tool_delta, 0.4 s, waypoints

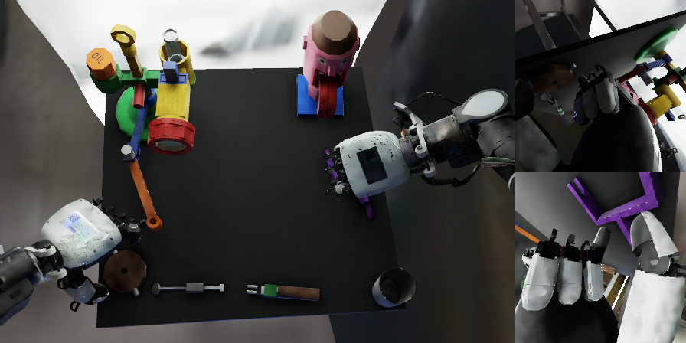R 177 828 322, 5 97 -25, 97 2 24, 35, tips 42 96 62, 44 36 68, 24 70 -1, 38 69 -17, 50 68 -32. L -223 831 177, 43 87 -23, 48 0 88, 72, tips 20 -116 79, 19 -17 80, 20 -72 15, 37 -71 4, 53 -69 -8. Camera 854, 0 93 37, 100 0 0

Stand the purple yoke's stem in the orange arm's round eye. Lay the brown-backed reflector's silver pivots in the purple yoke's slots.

R500498516500500500496m500500500 L497500519500499500507t500499500i500500500
